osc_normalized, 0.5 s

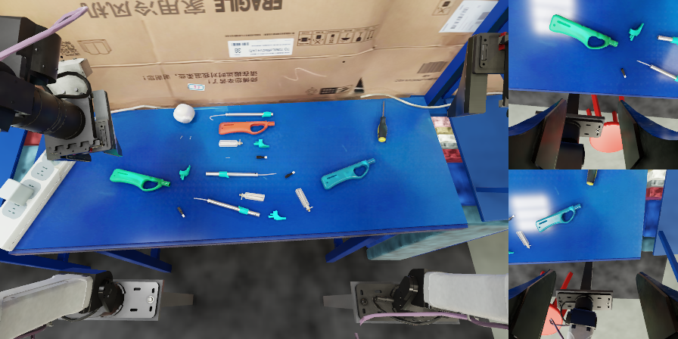R 274 -350 320, 48 0 -88, 0 -100 0, 87. L 248 286 223, 34 0 -94, 15 -99 6, 56. Camera 0 -5 702, 41 2 -91, 1 -100 -1

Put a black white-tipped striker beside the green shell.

[0.000, 0.000, 0.000, 0.000, 0.000, 0.000, -1.00, -0.071, -0.248, -0.366, -0.136, 0.108, 0.225, 0.09]
